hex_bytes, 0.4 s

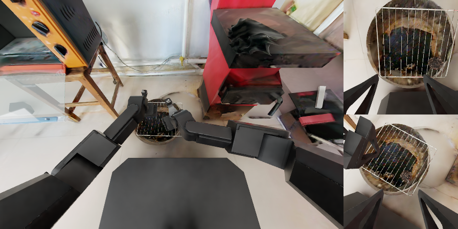R -2 522 269, -24 87 43, 88 1 47, 69. L -147 550 325, 3 97 22, 100 -2 -1, 88. Base. Camera 808, 0 86 50, 100 0 0

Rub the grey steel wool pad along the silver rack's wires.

done
